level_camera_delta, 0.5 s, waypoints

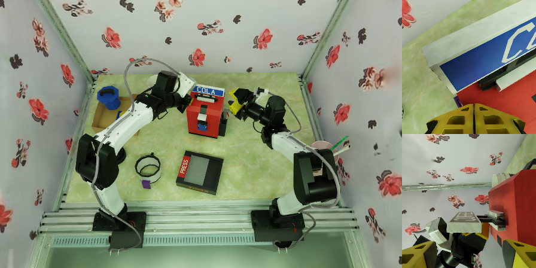R 110 726 568, -78 4 63, 1 100 -4, 55. L -53 764 596, 50 65 57, 74 2 -67, 0. Camera 985, -1 87 49, 100 1 0

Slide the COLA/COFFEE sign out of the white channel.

R497497501501500501499 L499526486490500506500
